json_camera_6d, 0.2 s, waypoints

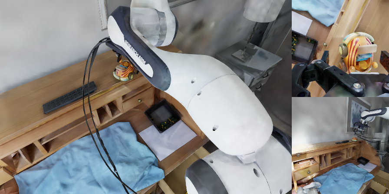R -71 -122 759, -26 51 82, -85 -53 6, 88. Camera 1171, 0 -68 -74
{"arm": {"position": [-0.071, -0.122, 0.759], "rotation": [-0.462, 0.681, -0.568, -0.848, -0.527, 0.058], "gripper": 0.088}}

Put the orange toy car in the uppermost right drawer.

{"arm": {"position": [-0.073, -0.148, 0.769], "rotation": [-0.470, 0.685, -0.557, -0.847, -0.527, 0.069], "gripper": 0.089}}
